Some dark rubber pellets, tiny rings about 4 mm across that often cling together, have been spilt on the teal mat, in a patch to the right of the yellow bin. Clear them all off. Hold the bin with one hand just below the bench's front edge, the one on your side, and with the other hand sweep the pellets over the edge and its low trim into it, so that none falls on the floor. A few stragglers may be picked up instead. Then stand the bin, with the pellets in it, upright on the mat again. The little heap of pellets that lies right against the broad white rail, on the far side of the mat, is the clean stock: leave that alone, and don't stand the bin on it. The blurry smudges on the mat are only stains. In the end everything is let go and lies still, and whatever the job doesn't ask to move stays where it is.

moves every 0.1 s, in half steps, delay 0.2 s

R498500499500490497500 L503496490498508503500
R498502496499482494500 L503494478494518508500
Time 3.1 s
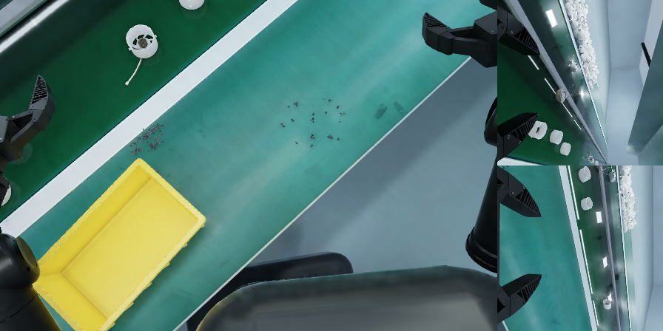C580 R576656343465559573590499544094e585652227 L411658315507527596600501493095e449652183

R500506493496470488500 L503488458490530515500e413466453
R497508490496458485500e587472508 L505486447487538518500e396454446
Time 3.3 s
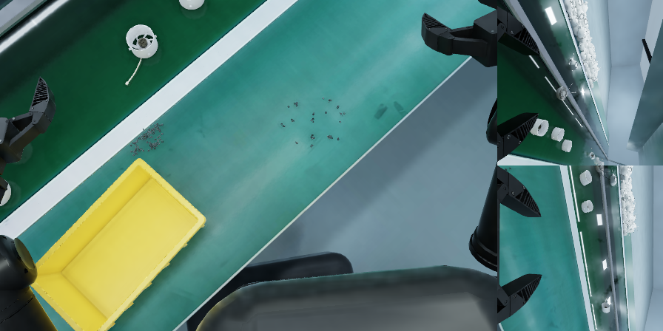C580 R576656342462559572588498548094e587651228 L412657314511528595599502488095e446651182

R499508492495454482500e591464513 L504484439485542521500
R503510490494454481500 L505484437485544518500
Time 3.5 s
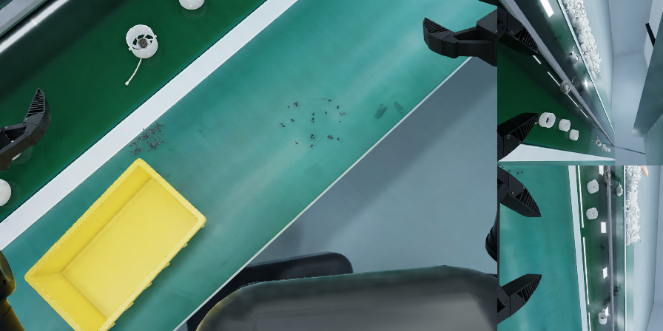C580 R575656341456561566580495559094e594649228 L412656310521532592597506476095e438648178

R498510489495452482500 L502482438486544520500
R499508492495452482500 L501486437485544521500
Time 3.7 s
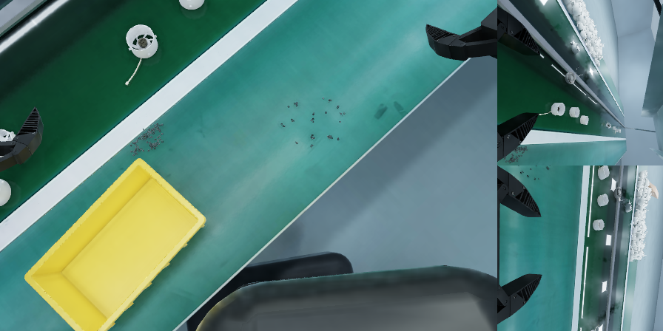C580 R574657340449565556569491572094e603646230 L414654303533539586591511460095e428643174

R499508492494454484500 L502486438485544521500
R497506493494452484500 L504484439485544521500
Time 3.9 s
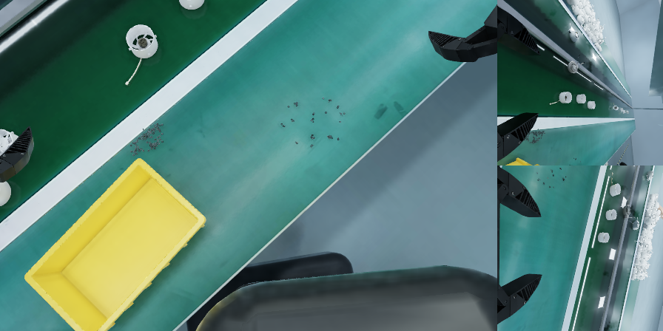C580 R573658339444569546554488583094e609642232 L414652297544546577582515445095e421637171

R499508492495452482500 L504484439485544518500
R499506492497452483500 L502484438485544518500
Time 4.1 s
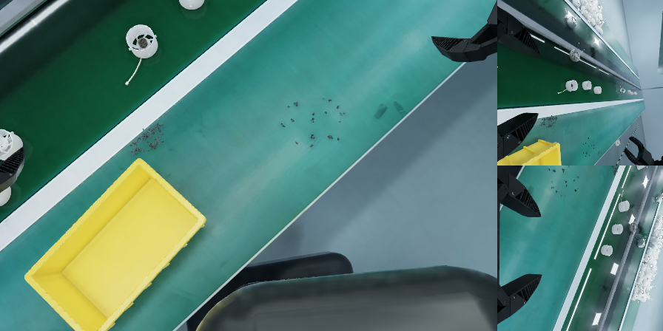C580 R573658338441573534538487592094e614638236 L415651290552553567570517431095e414632170

R497506490494452484500e541440549 L501484440486542520500
R499508494495454482500e538434554 L503484441486544520500
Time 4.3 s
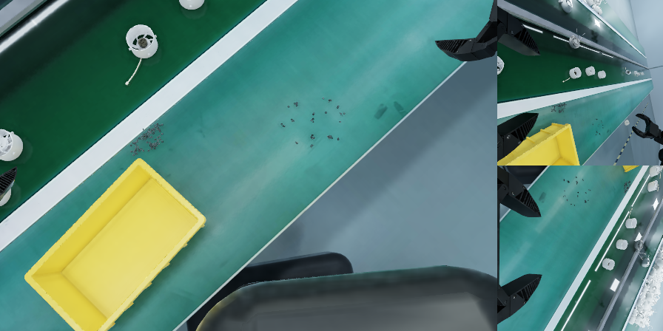C580 R572659336441577523520487597094e618633240 L416649283559560554557517419095e409627170

R502508494497452480500 L504484439485544521500
R497508490494452484500 L504482439485544521500
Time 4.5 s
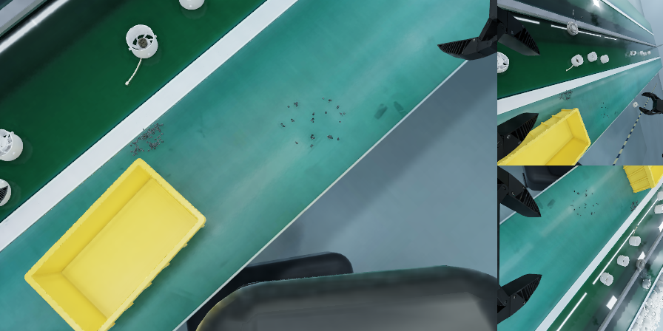C580 R572659335442581511502487599094e622628245 L417647277562567541542516411095e404622171

R497504493494452484500 L504482439486546520500e455428508
R499504494497452483500e496454558 L503482441486546520500e455422508
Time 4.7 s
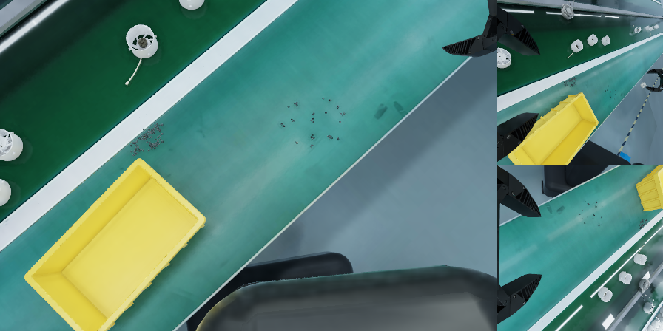C580 R571660334447585500483490598094e623623251 L417646270562573527526513404095e400617172

R497504498497456483500e494454554 L501488440485542518500
R503506495497460483500 L505488445486538517500
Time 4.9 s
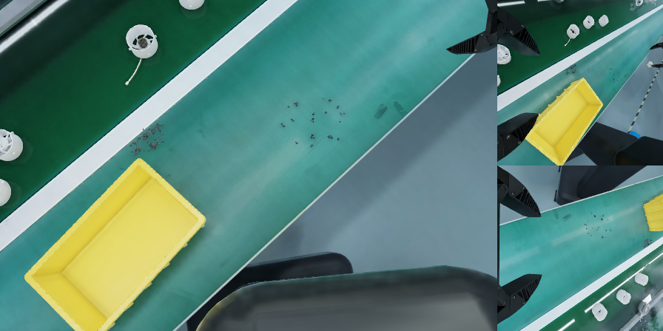C580 R571661333452587489465493593094e622620257 L418643264561579513508510401095e396611173

R498504496497470490500 L505488462491528513500e480454508
R496502499497480493500 L503490475494520508500e482452505
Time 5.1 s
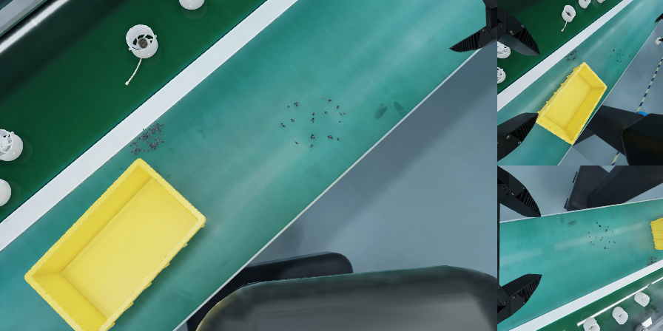C580 R571661332460590481450496587094e621616262 L418642258556583500493504400095e393605174

R497500500498490496500e501480516 L502498484497510505500
L500502493
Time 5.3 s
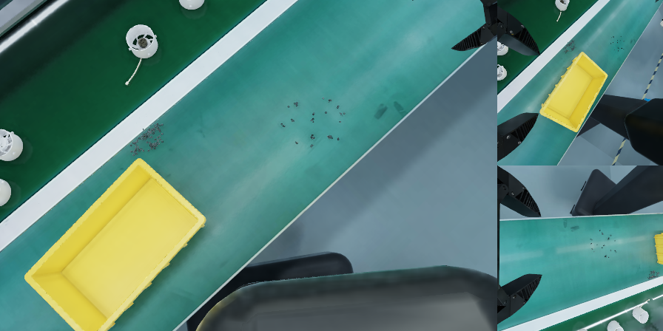C580 R571662332465591477442498582094e619614265 L418641255553585493484502401095e391601175

R504500501 L500500500
hold
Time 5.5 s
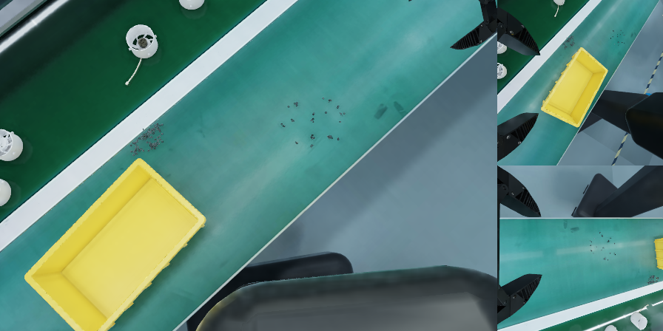C580 R570662331467591475440500580094e619613267 L418641254551585490481500402095e391599175

hold
hold
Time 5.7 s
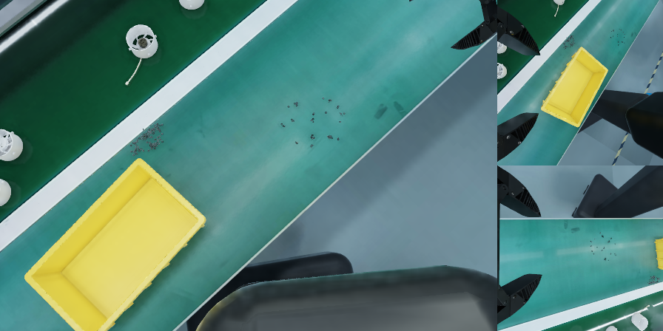C580 R570662331467591475440500580094e619612267 L418641254551585490481500402095e391599175

hold
L505512482498510499467
L513522465498520496467
L521542436496534492471
